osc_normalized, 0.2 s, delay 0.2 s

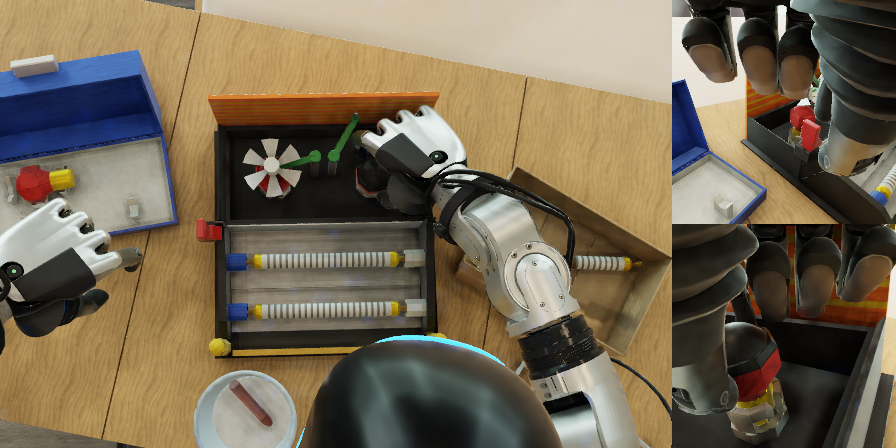R 334 -7 80, -15 27 -95, -82 -57 -3, 36, tips -13 -81 137, -13 -131 139, 0 -89 87, 13 -92 84, 29 -94 79. L 180 200 179, -3 -29 -96, 85 -51 13, 24, tips -7 86 142, -9 122 145, 3 86 87, 16 91 87, 32 92 84. Camera 149 27 879, 16 0 -99, 18 -98 3

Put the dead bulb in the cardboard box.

[-0.002, -0.002, 0.057, 0.005, -0.001, -0.009, 0.59, 0.000, 0.000, 0.000, 0.000, 0.000, 0.000, 0.000, 0.000, 0.000, 0.000, 0.000, 0.000, 0.000, 0.000, 0.000, 0.000, 0.000, 0.000, 0.000, 0.000, 0.000, 0.46, 0.000, 0.000, 0.000, 0.000, 0.000, 0.000, 0.000, 0.000, 0.000, 0.000, 0.000, 0.000, 0.000, 0.000, 0.000]
